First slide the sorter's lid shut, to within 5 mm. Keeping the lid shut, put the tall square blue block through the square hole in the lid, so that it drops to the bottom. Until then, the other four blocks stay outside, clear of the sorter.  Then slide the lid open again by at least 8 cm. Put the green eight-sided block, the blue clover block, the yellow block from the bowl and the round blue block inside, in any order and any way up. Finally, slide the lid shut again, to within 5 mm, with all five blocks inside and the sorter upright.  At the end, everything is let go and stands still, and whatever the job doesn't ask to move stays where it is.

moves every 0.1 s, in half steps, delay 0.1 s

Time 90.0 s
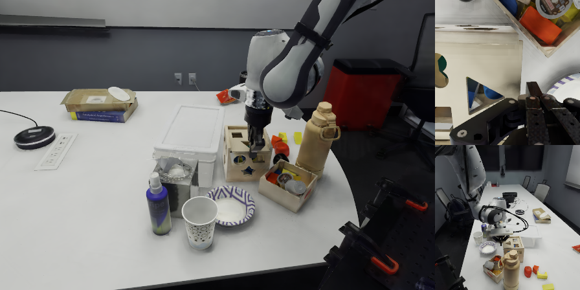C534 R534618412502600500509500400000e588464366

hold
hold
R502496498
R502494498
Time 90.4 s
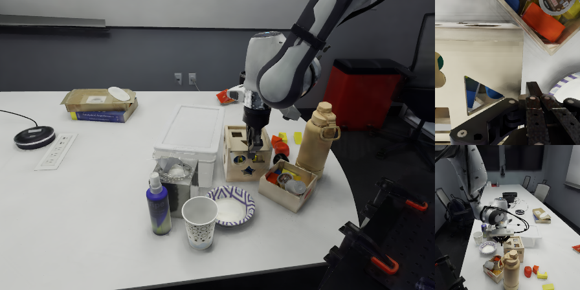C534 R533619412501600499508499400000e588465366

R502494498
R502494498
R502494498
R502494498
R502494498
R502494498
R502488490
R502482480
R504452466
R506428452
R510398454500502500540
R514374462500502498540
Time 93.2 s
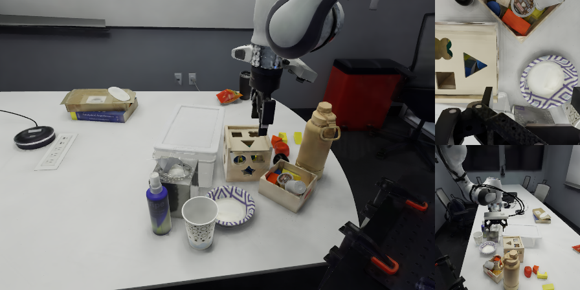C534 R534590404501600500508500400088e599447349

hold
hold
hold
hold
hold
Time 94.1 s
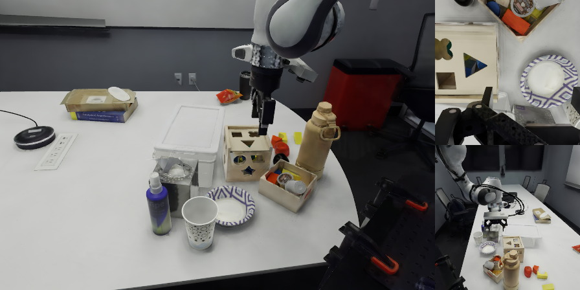C534 R534590404501600500507500400088e599447349

hold
hold
hold
hold
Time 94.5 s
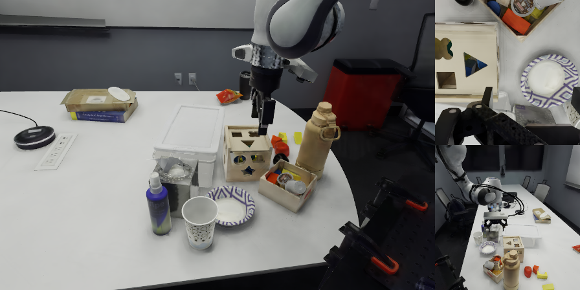C534 R533590404500600500507500400088e599447349

done
